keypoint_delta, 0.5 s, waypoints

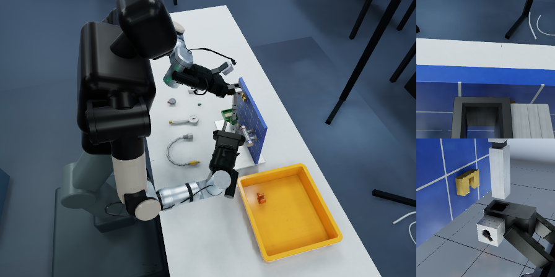R 89 866 691, 25 -14 96, -97 -3 24, 36. L 86 825 849, 81 56 18, 25 -5 -97, 28. Camera 1114, 0 81 59, 100 0 0

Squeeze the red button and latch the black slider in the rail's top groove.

R500500500504500498496500501 L499512500493501528507498474
